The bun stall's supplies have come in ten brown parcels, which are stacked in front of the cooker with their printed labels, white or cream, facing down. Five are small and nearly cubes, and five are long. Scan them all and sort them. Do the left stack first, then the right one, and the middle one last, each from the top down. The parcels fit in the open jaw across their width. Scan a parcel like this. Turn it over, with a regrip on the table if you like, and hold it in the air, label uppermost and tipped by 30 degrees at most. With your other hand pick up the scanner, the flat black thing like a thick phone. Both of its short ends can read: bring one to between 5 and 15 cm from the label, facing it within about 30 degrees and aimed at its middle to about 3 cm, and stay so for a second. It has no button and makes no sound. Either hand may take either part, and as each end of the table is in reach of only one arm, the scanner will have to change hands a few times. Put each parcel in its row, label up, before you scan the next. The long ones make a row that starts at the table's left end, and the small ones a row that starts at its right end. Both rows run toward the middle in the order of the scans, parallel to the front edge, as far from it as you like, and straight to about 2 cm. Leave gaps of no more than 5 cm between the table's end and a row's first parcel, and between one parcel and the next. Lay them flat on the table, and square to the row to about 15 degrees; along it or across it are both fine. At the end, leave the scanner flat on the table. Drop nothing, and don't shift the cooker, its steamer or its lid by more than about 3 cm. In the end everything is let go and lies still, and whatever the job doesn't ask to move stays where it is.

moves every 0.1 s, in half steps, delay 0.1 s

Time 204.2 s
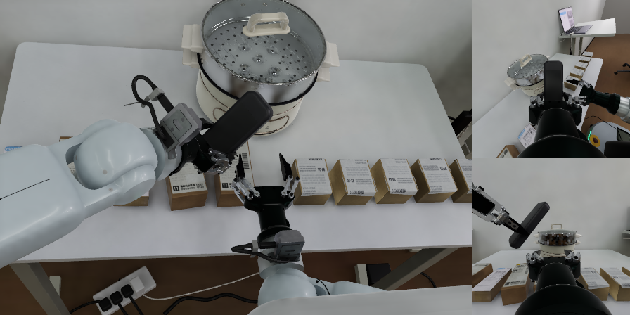C556 R540684376490509599599500510083e634668278 L520668369552563558564517425062e412605269

R561448506e553478481 L446554480488514517490
R543470501 L463532489494506510490
R541470502 L464534486491508509490
R549462505 L458544478488514512490
R562450508 L446554480487512515490
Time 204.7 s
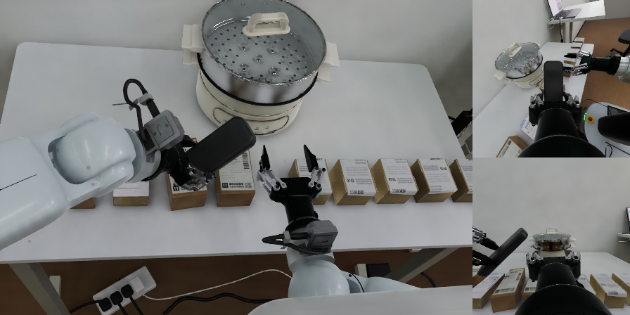C556 R552675377490509599599500510083e645663276 L511679363550574544550516415062e411600268

R542466504 L465534488492506511490
R518486500 L466534485492508511490
L461544479490514512490
L451554477486514513490e502486513
Re495506489 L469534486491508509490e502486513
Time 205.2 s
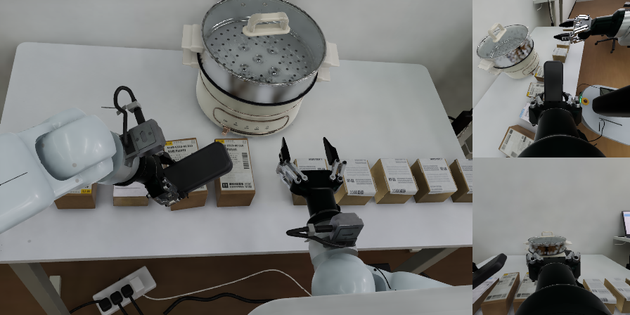C556 R559670378490509599600500510083e652659275 L501691358545583532539514409062e411599268

Re494506487 L469532486492510511490
L463542478490514512490
R498496501 L451554477487514515490
R498498501 L467534487491508509490
L471532485491510509490
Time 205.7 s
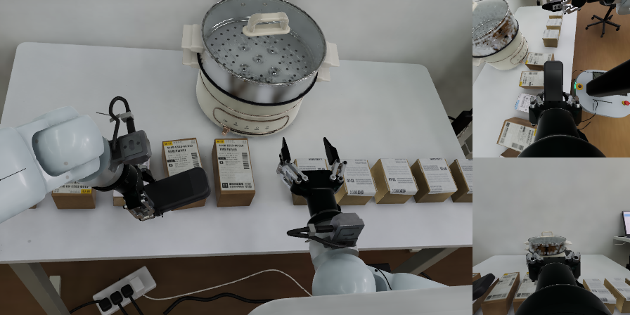C556 R559669378490509599600500510083e652659274 L492701353539590520527510404062e412598272

L461544479489514514490
L454554473487514515490
L470532484493508508490
L472536484493508508490
L469546482491510509490
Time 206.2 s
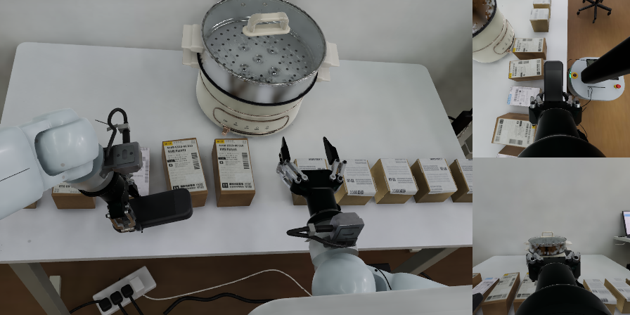C556 R559669378490509599599500510083e651659274 L483711349531595509515505401062e413598276

L468550480489508510490
L480530487494504505490
L495522494
L497528495
L497534495e508504516
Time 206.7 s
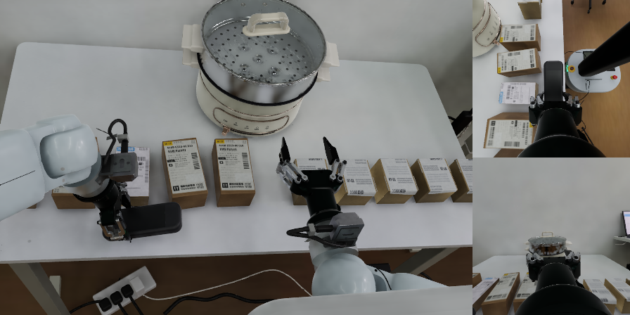C556 R559669378490509599599500510083e651659274 L479718347527596504510501400062e415600279

L498530492496500502490e508504516
L498518496
Re496504491 L502514499
Re496506491 L503516496
L504514498
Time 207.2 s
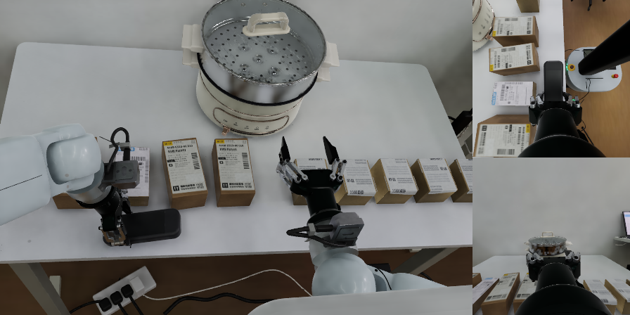C556 R559669378490509599599500510083e651660273 L479725346526597503509500400062e416601283

L503514496
L503516496
L503516496
L502510495
L500506496
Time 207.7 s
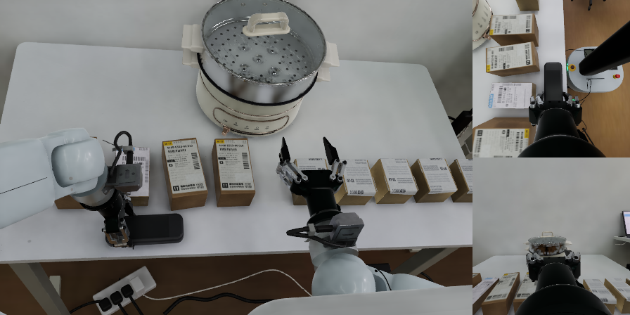C556 R559669378490509599599500510083e651660272 L480727347526597503509501400062e417603284

L499504494
L499504494
L497504495
L497504495
L497502495
L498502496
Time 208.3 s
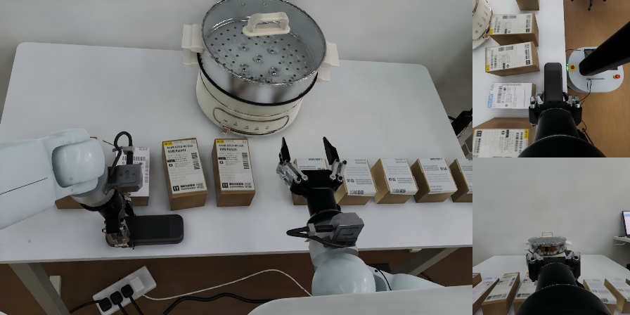C556 R559669378490509599599500510083e651660272 L480728347526597503509500400062e417603284

L498502496
hold
L499500498500500500522
L499500498500500500522
L500500500500500500519
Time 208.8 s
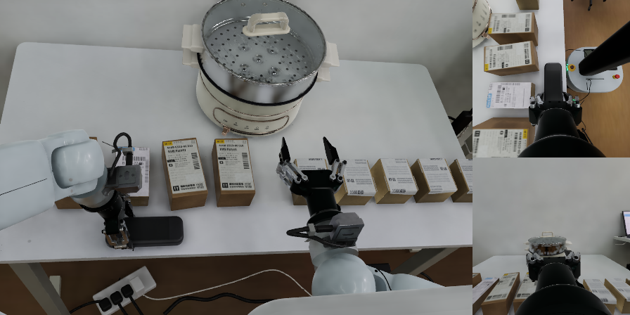C556 R559669378490509599599500510083e651660272 L480728346526597503510500400071e417603284

L503500501500500500505
hold
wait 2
L498476501
L491452500
L487428506
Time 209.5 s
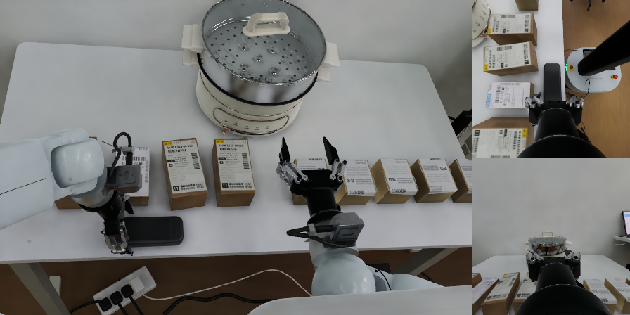C556 R559669378490509599599500510083e651660272 L480726345526597502510499400083e416602283

L487418506
L490410507
L489410505
L490410507
L489410505
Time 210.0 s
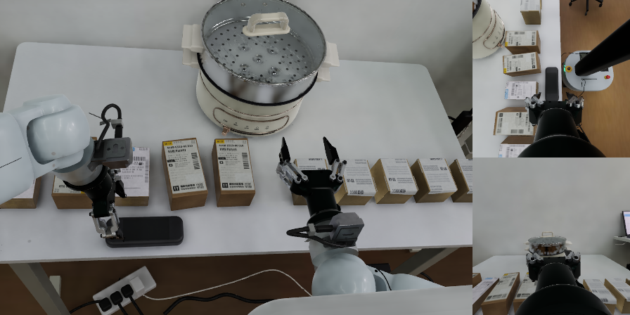C556 R559669378490509599599500510083e651660272 L477706345526597501510499400083e413594275

L493444508
L497478508
hold
hold
hold
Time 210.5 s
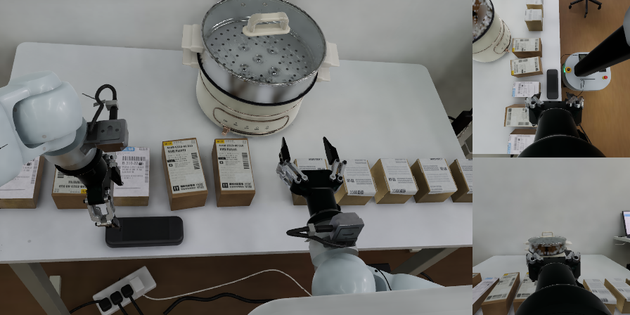C556 R559669378490509599599500510083e651660272 L476696345526597502510500400083e412591272

hold
hold
hold
hold
hold
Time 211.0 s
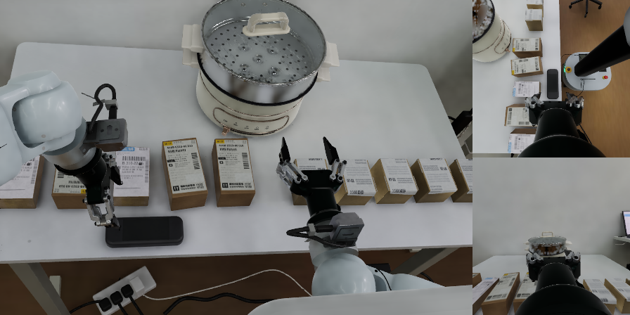C556 R559669378490509599599500510083e651660272 L475696346526597502510500400083e412591271

hold
hold
hold
hold
hold
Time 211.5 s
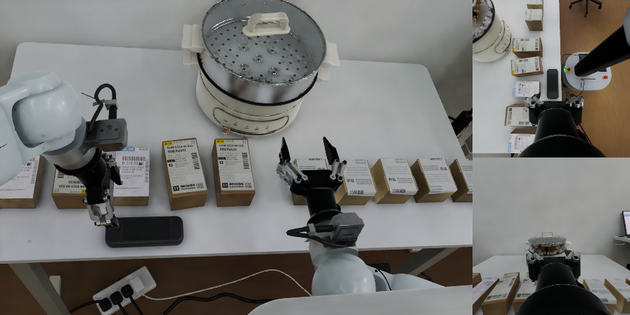C556 R559669378490509599599500510083e651660272 L475696346526597503510500400083e412591271

done
